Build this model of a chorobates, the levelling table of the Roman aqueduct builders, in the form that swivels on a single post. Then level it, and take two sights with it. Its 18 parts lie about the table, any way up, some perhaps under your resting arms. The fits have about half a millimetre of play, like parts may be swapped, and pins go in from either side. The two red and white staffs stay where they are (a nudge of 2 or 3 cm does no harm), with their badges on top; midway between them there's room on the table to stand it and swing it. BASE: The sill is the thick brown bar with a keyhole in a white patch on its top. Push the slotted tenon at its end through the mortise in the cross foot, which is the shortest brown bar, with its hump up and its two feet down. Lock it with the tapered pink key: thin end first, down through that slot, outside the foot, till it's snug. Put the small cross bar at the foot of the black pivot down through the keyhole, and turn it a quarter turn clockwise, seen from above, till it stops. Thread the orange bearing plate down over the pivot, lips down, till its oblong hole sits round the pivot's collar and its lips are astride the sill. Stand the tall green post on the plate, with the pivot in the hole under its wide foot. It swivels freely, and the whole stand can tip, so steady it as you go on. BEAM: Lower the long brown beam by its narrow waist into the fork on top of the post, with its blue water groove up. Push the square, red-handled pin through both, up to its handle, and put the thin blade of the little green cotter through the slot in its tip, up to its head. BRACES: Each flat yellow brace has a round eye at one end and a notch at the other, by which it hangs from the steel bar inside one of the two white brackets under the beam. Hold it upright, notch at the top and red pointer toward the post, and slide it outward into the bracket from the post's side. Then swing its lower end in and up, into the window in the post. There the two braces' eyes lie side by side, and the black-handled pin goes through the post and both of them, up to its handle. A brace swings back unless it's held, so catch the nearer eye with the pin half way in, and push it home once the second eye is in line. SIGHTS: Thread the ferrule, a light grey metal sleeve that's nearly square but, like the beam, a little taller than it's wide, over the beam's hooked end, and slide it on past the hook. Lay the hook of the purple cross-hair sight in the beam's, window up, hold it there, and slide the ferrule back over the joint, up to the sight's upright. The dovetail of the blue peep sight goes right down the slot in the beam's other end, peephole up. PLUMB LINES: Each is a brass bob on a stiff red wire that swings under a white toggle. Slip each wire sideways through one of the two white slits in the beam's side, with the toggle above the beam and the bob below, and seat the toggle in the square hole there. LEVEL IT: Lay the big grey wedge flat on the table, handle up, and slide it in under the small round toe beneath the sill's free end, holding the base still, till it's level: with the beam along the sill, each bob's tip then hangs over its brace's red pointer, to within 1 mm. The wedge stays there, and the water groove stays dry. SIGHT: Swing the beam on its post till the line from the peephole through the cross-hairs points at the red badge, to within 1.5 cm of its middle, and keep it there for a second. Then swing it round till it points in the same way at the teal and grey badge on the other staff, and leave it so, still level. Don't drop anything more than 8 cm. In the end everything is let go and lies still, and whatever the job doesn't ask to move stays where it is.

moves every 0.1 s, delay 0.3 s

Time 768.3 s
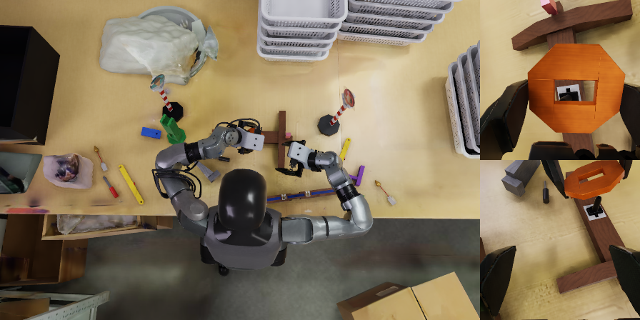C578 R535802326421557520528504596081e588769272 L517808343554582516482530407070e453770314

L491509513489492510490
L495508510493495507490
L495508509497497503490
L499508506
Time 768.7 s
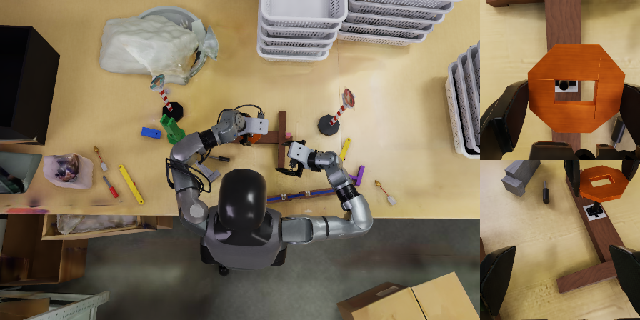C578 R535802326421557520528504596081e588769272 L514813348536593501492504400070e464766318

L501507504
L501506503
L501501504
L501499504
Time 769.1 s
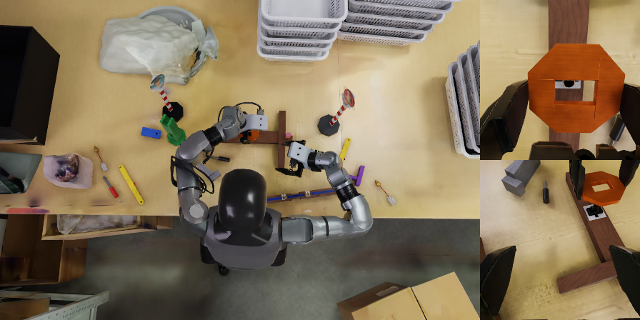C578 R535802326421557520528504596081e588769272 L512818349533594496496497400070e468767319

L502497504
L501497503
L501497503
L501497503
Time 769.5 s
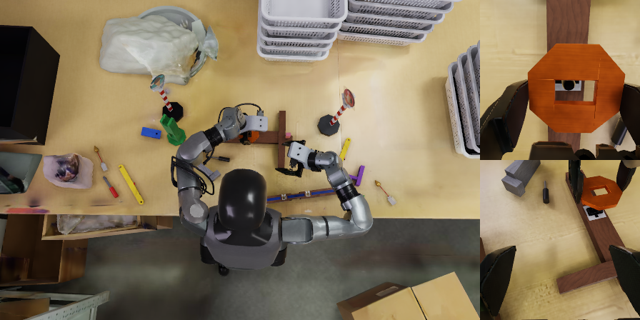C578 R535802326421557520528504596081e588769272 L512819349533594496496497400070e468768319

L501497503
L501497503
L501497503
L500497503
L501497503
L501497503
L500497503
L501496503
L501497503
L500497503
L501496503
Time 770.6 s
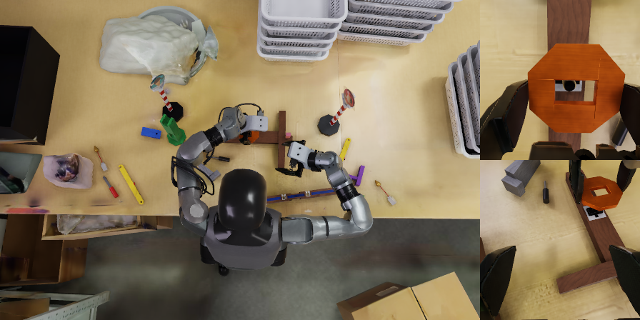C578 R535802326421557520528504596081e588769272 L512819349533594496496497400070e468768319

L501496503
L500497503
L501497503
L501496503
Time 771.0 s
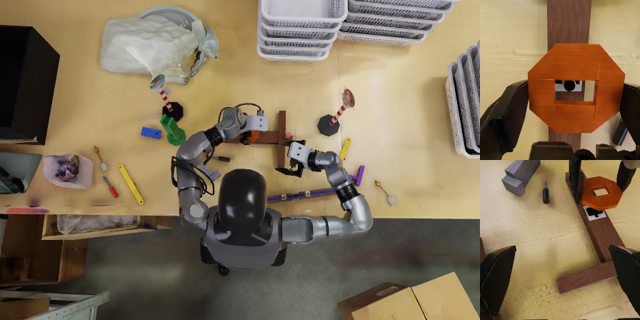C578 R535802326421557521528504596081e588769272 L512819349533594496496497400070e468768319

L501496503
L501497503
L501496503
L501496504
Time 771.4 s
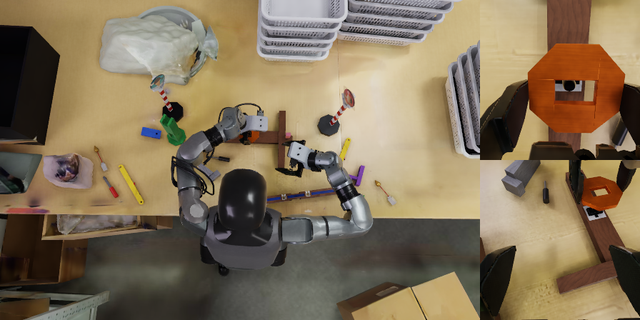C578 R535802326421557521528504596081e588769272 L512819349533594496496497400070e468768319

L501496503
L501496503
L501499504503500499490
L500502505503500499490
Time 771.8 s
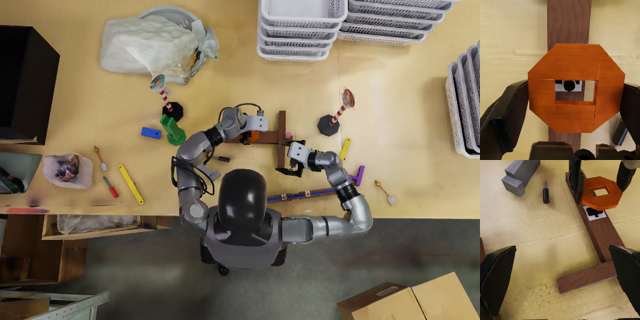C578 R535802326421557520528504596081e588769272 L512819349533594496496497400070e468768319

L500502505504500498490
L501499505503501498490
L501496505
L502495504
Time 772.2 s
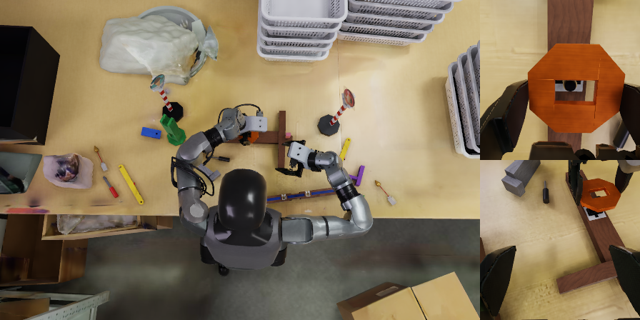C578 R535802326421557521528504596081e588769272 L512821349533594497497498400070e468769318

L502495504
L502495504
L501495504
L502495504
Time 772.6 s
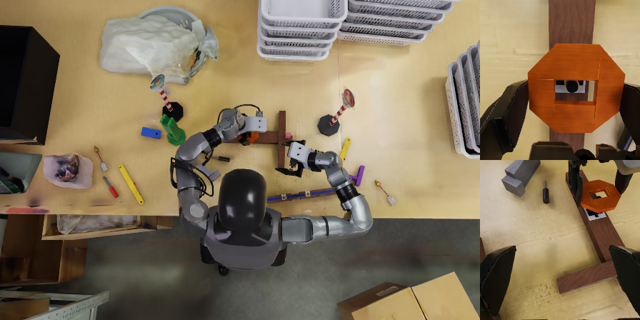C578 R535802326421557521528504596081e588769272 L512821350534594498496499400070e467770318

L502495504
L502495504
L502495503
L502495503
L502495504
L501495504
L502499504
L502502503
L502505503
L502506504
L502505504
L501505504
L501503503
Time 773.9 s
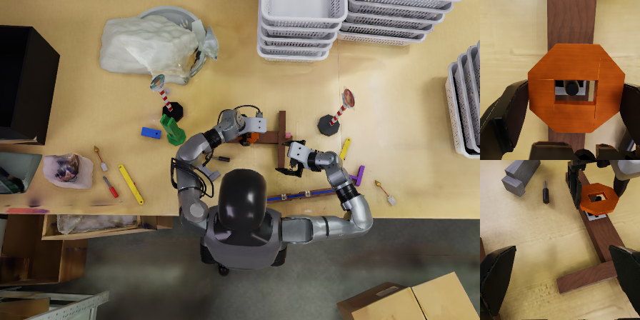C578 R535802326421557521528504596081e588769272 L512824349534594498496499400070e467771318

L502503504
L502504504
L502503503
L501501503
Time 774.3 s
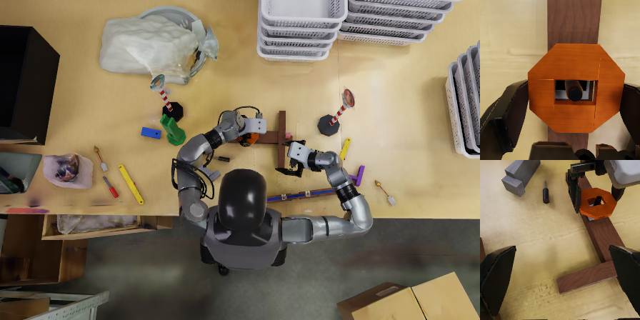C578 R535802326421557520528504596081e588769272 L512826350534594498497499400070e468772318

L501498503
L501497503
L501497503
L501497503
